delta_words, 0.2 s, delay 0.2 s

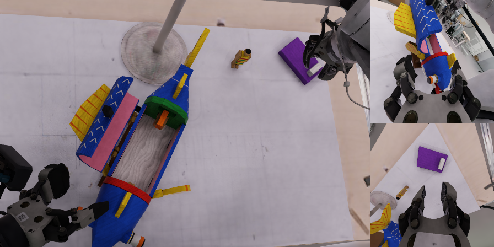R 491 739 382, 15 97 21, 85 -1 -53, 40. L 34 701 92, 79 20 57, 56 -63 -55, 89. Camera 852, 26 92 28, 96 -27 0

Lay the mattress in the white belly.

R right 27 down 19 away 13 cw 9 tipleft 1 open 1 L right 0 open 1
